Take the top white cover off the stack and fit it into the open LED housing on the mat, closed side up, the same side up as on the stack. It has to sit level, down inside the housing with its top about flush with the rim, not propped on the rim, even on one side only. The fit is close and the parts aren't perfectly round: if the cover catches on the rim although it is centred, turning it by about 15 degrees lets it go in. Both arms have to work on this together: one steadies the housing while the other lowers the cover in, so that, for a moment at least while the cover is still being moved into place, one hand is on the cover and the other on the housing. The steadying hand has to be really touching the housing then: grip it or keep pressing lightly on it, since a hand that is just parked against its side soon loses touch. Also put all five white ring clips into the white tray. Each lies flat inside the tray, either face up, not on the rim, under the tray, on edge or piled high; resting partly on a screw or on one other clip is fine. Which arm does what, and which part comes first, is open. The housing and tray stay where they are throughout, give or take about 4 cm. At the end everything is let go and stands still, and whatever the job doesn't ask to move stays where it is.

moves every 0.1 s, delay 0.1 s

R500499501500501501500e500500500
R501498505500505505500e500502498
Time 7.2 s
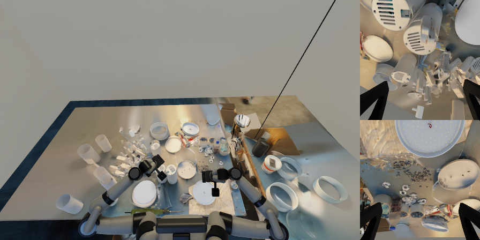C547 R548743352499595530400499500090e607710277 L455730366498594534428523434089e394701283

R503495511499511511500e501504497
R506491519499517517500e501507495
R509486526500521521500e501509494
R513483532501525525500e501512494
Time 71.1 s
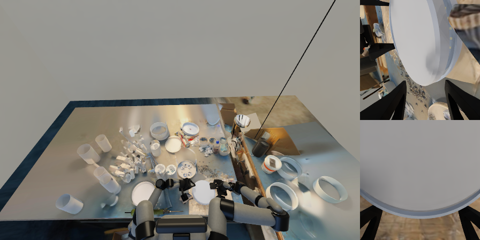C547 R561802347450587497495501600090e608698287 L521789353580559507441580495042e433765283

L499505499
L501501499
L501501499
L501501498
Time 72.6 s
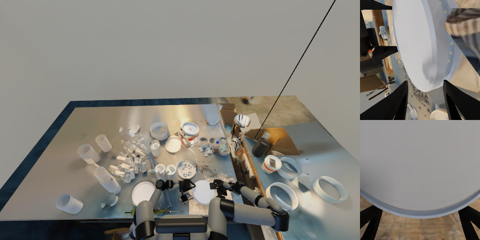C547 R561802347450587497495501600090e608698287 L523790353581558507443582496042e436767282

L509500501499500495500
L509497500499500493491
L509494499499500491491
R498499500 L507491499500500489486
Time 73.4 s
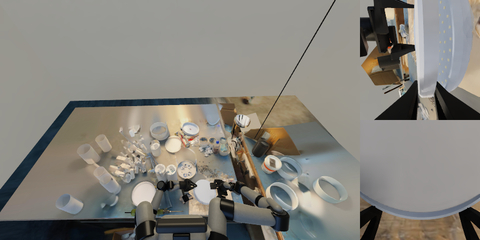C547 R561802347451587497495501600090e608698287 L527786353592539508461592497016e442769280

L501497500499500497484
L500496499499498498485
L499495498500496499485
L497495493500488499490
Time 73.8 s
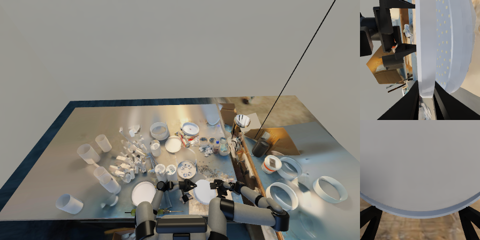C547 R561802347451587497495501600090e608698287 L527786352592538510462592497015e444770275

L496495490499481498490
L497500489498482498490
L498504491498486499490
L500502495499493499490
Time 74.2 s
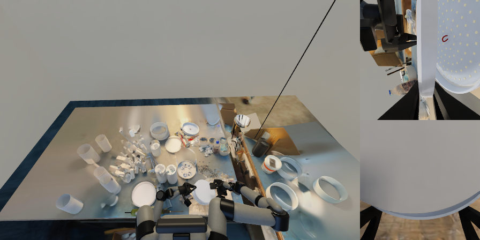C547 R561802347450587497495501600090e608698287 L525785349588537530464593489015e447771261

L501500498499497499490
hold
hold
L501498500499499499490
L500497500499497499490
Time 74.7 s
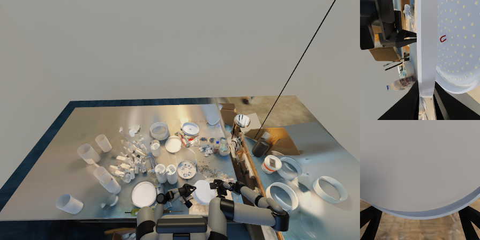C547 R561802347450587497495501600090e608698287 L525785349587537532465593488015e449771257

L500498499500496499490
L500499499500495500490
L503500501500497499490
L506499503
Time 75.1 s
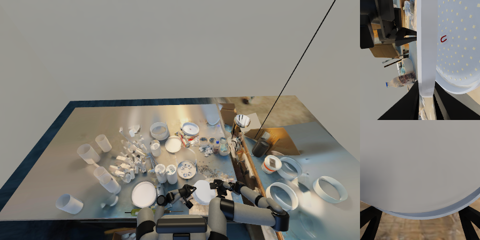C547 R561802347450587497495501600090e608698287 L525785348585538536465593486015e451771254

R503500501 L508499504
R505500501 L510500502
R505500501 L509501502499500499508
R504500502 L509501502e497500505
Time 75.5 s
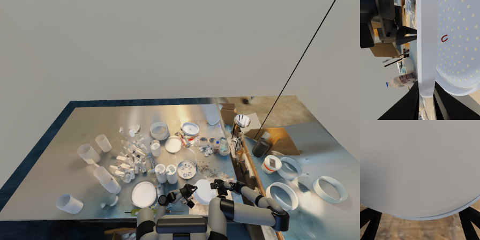C547 R563802348451587498496500600090e608698287 L528785349585537537466593486015e452771255

L505508501496500506514e493500506
R498499500 L500515499494500514508
R497500499 L495517499493500518513
R497500499 L496509501493500516508
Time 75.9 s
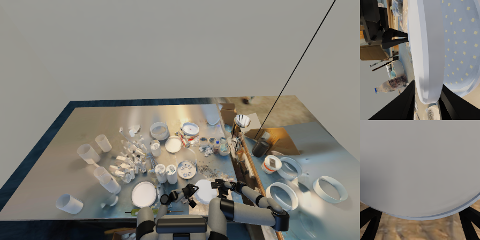C547 R563802348451587498496500600090e608698287 L529790349580550534454587480026e452771257

R497500499 L498503503494499514517
R497500499 L500501503495499513512
R498500499 L501499503494500514517
R498500500 L500498505494499516511
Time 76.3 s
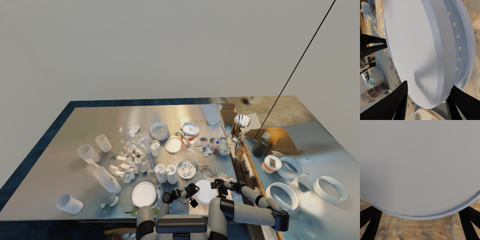C547 R562802348450587498495500600090e608698287 L529793348564572527434570472048e452771262

L500496505495499514516
R499501500 L500498504495499512511e499499521
L496500504496499509509e493499518
L493501502497500507500
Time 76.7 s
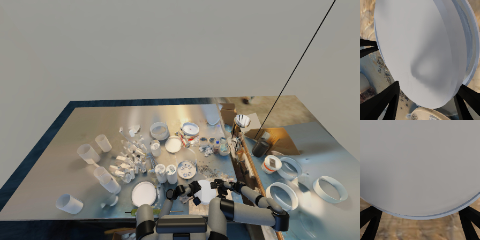C547 R562802348450587498495500600090e608698287 L529790350552583523424556467064e453772268

L490500500498500503500
L488498499
L490498500e484497504
L495500500e488497505
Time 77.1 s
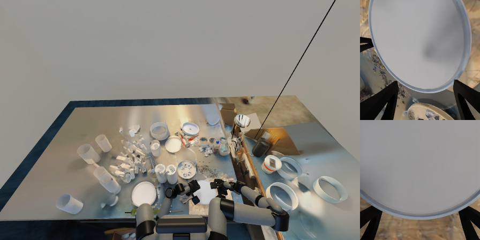C547 R562802348450587498495500600090e608698287 L526790350550584521423554466066e450771270

hold
hold
hold
hold
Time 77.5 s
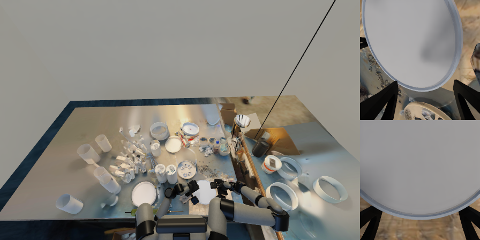C547 R562802348450587497496500600090e608698287 L525791349548585521422553466066e448771271

hold
hold
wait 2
R502500500 L499497501
R505500500 L498493501500501500500
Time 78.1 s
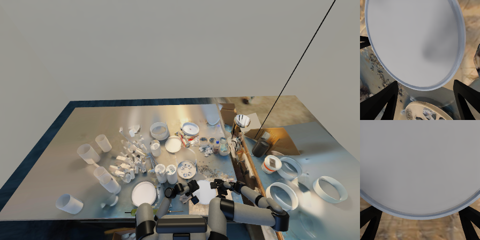C547 R562802348450587497496500600090e608698287 L525790350550584521423554466066e447770272

R511498501 L494485503501504500500
R516496500 L490479503501505500500e475491521
R522486500 L486473505502506500500e466487528
R525476501 L485471505502507500500
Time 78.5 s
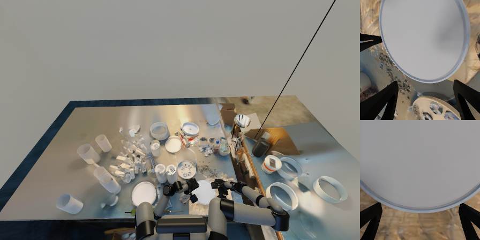C547 R564800347448586496495501600090e608694287 L524782350554583517422556472066e441768277

R523466504 L486473506502506500500
R521463503 L488477504501506501500e472482526
R515470502 L491485502501505501500e470479524
R512479502 L492490504502503501500
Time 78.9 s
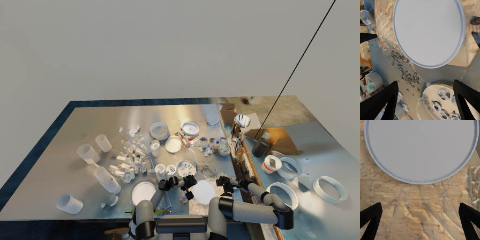C547 R572787349450587497495500600090e606684287 L519771352556582515421558479066e432763286

R505489500 L497496500
R503496499 L499499500e494495504
R503499499 Le495496503
R502499499
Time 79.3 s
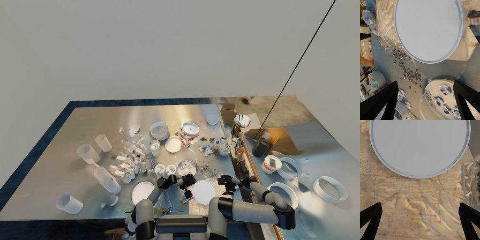C547 R572785349450586497495500600090e605680286 L519770353556581515421558480066e428760289

R503499500
R503499500
R502499501
R502499501
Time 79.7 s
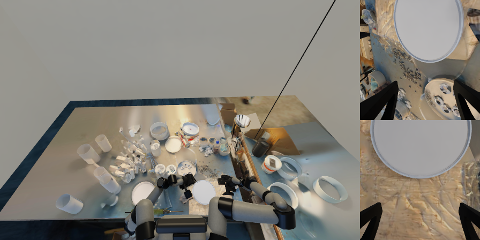C547 R572784348450587497495501600090e605680286 L519770353556581514421558480066e427760289

hold
hold
hold
hold
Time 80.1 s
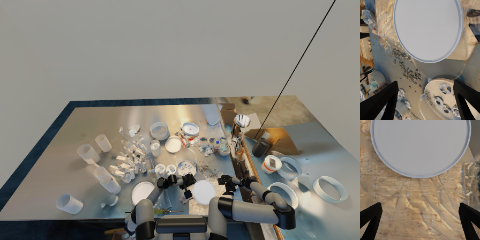C547 R572784349450587497495500600090e605679286 L519770352556582514421558480066e427760289

hold
hold
hold
hold
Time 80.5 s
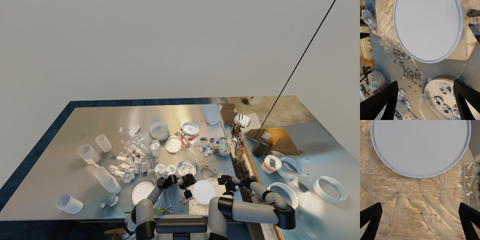C547 R572784349450587497495500600090e605679286 L519770352556582514421558480066e427760289

hold
hold
hold
hold
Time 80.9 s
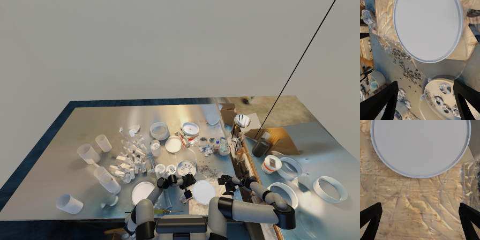C547 R572784349450587497495500600090e605679286 L519770352556582514421558480066e427760289

done
